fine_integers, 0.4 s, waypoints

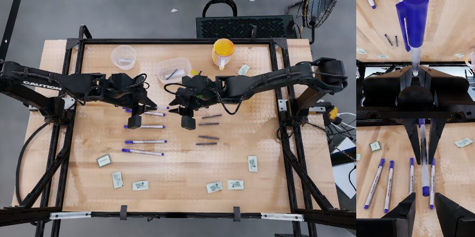R -3 11 155, 1 78 -62, 100 -1 0, 20. L -2 77 155, 0 -76 -65, 100 -1 0, 8. Camera -309 -17 972, 31 1 -95, 1 -100 -1
-281,1126,15512,-16942,-16718,-8188,2000,-244,7701,15452,17169,17009,-7855,799

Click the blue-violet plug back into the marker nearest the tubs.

-357,528,15941,-16971,-16703,-8220,2086,-245,7671,15501,17162,17061,-7864,0
